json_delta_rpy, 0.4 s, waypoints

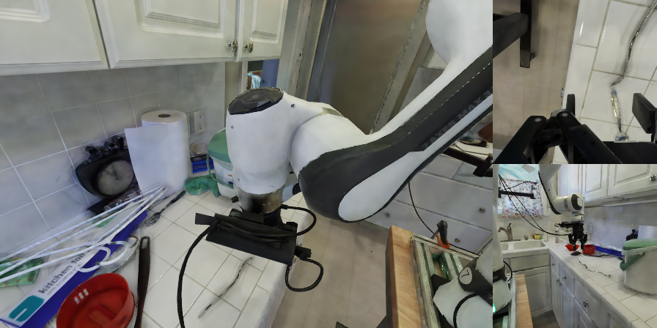R 462 178 135, -5 -19 -98, 98 18 -9, 56. Camera 363 481 532, 40 -77 -51, -87 -49 7

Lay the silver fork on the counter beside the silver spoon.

{"arm": {"position": {"x": 31.1, "y": 47.9, "z": -34.8}, "rotation": {"roll": -2.5, "pitch": -3.0, "yaw": -12.7}, "grip": 0.65}}
